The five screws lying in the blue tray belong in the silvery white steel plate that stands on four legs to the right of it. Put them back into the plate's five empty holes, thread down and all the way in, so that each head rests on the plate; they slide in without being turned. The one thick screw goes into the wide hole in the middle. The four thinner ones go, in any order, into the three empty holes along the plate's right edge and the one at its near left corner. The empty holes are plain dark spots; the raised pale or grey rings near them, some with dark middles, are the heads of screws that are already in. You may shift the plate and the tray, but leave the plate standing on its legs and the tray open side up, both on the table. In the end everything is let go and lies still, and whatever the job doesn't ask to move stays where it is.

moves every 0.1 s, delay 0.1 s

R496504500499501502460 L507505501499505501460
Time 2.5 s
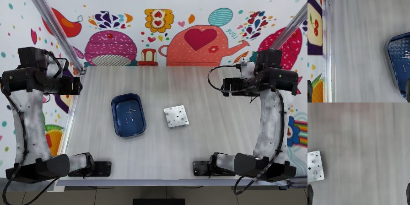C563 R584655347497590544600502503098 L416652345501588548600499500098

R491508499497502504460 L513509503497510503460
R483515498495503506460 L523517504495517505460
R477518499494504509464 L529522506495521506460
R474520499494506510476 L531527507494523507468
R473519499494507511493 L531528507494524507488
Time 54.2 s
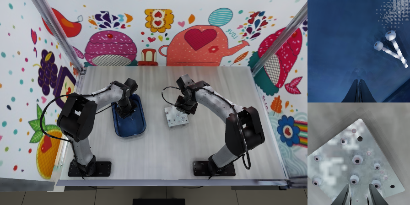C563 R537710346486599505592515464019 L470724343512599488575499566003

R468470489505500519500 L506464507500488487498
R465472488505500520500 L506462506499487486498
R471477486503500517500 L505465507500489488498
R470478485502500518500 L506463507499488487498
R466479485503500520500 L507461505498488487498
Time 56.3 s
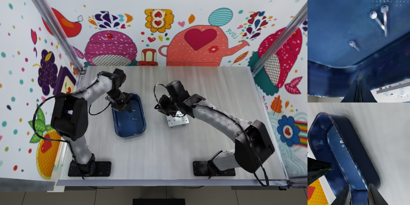C563 R506696344442578524573563473019 L472711344540589478553497585008

R537492493 L505485497516516507500
R527494492 L504486499513513505500
R522494492500497501500 L503489500513514506500
R521496491499497501500 L503490500513516508500
R518498492499497501500 L503489501512514506500
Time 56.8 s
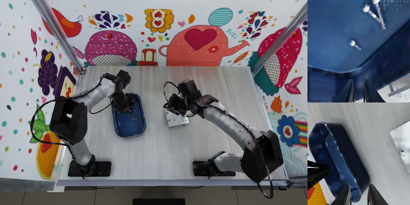C563 R518693344443578526573563473019 L474710342531593483567491574013

R513497492500497501500 L504487502513516507500
R511498491499497501500 L504486503514517508500
R509499492 L508486502515521509500
R505499493 L508485504515522509500
R502500493 L507486506515523510500
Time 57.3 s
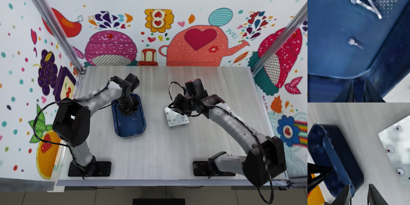C563 R523692343443578526573562474019 L477712340518597487583492556013

R502500493 L506488506514523510500
R503500493 L503489506511517508500
R503501493 L500492506509517508500
R502500496 L499495507509518510500
R500500497 L501495507508538507500
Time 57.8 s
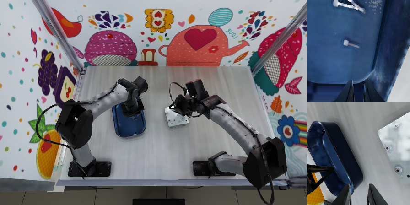C563 R523692342442578524573563474019 L479711339506600494594496533013

L500495507506557504500
L499495507505571502500
L500494506504579501500
L501494506503582500500
L502494505503584500500
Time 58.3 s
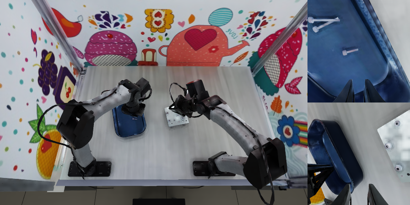C563 R523692341442578524573563474019 L479711339500600498593499463013

L502494505503585500500
L502494505502586500500
L503497504502571500500
L503499504502555499500
L503501504502538499500
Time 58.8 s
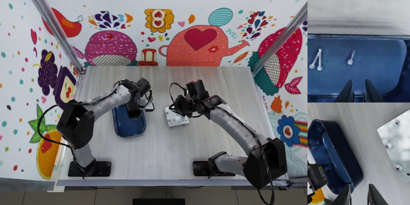C563 R523692341442578524573563474019 L478711339500600498524498403013

L502502503501528500500
L502502502501517500500
L501502501501510501500
L501500501501505500500
L501500501501503500500
